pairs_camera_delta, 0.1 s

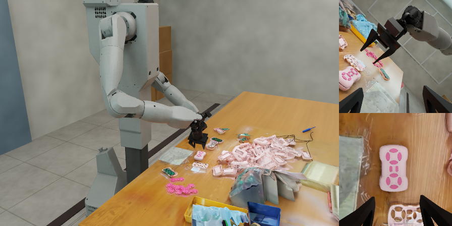R 176 200 1760, 15 75 65, 92 13 -37, 55. L 184 80 1950, -16 16 -97, -66 -75 -2, 72. Base. Camera 885, 0 -94 -34

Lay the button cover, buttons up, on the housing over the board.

R: position x=-5 y=-4 z=-34 rotation rx=-0.8 ry=+0.8 rz=+0.0 grip=+1 | L: position x=+0 y=+0 z=+0 rotation rx=+0.0 ry=+0.0 rz=+0.1 grip=+1 | base forward=+0 left=+0 turn_left=+0.0
